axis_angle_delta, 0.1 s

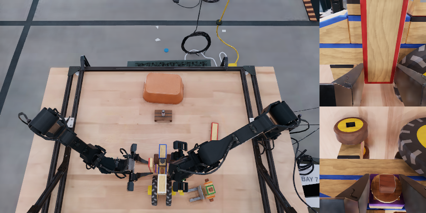R -165 -31 120, 1 51 -86, -100 3 0, 31. L -163 47 92, -3 -97 -25, -100 3 0, 31. Camera -298 -4 1021, 41 1 -91, 0 -100 -1

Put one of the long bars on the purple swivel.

right position: 0.0 0.0 0.0; rotation: 0.39 -0.62 -0.68 0.1; gripper: 5.4
left position: 0.0 0.0 0.0; gripper: 4.4
